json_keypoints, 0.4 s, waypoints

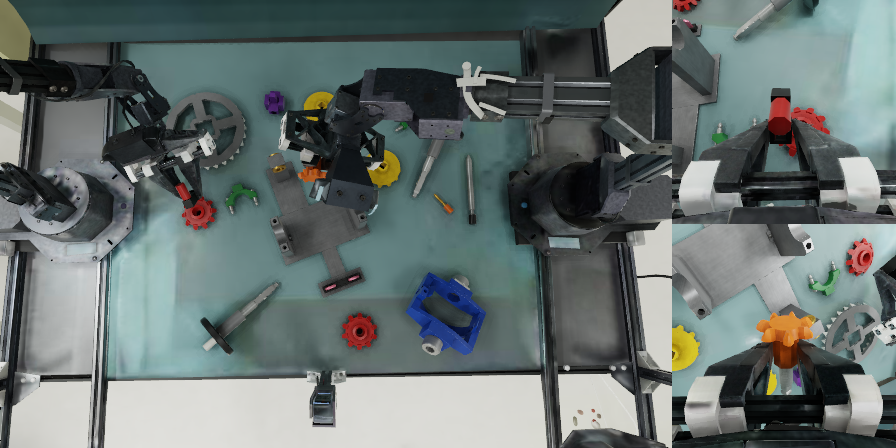R 43 11 178, -9 37 -92, 10 93 36, 21. L 18 240 76, -74 -32 -59, -29 94 -16, 19. Camera -161 -10 797, 16 -2 -99, -2 -100 2
{"right": {"points": [53.7, -33.1, 288.6, 40.8, -7.5, 170.4, 45.0, 30.3, 185.1]}, "left": {"points": [106.8, 279.3, 145.9, 12.1, 259.0, 72.4, 23.3, 222.0, 78.7]}}

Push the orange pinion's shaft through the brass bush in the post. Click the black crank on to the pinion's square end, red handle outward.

{"right": {"points": [18.5, -10.6, 271.0, 5.0, 30.4, 158.0, -1.0, 56.3, 172.1]}, "left": {"points": [179.6, 218.4, 123.8, 67.9, 186.8, 90.1, 76.8, 161.3, 96.0]}}
